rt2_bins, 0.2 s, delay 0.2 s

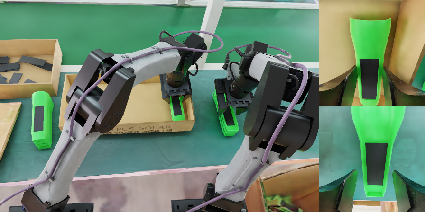R 309 -315 56, 25 2 -97, 4 -100 -1, 60. L 358 -142 54, 32 -12 -94, 4 -99 14, 40. Camera -124 3 718, 56 -11 -82, -6 -99 9

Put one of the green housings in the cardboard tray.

0 128 128 128 128 128 128 78 128 125 125 129 129 128 172
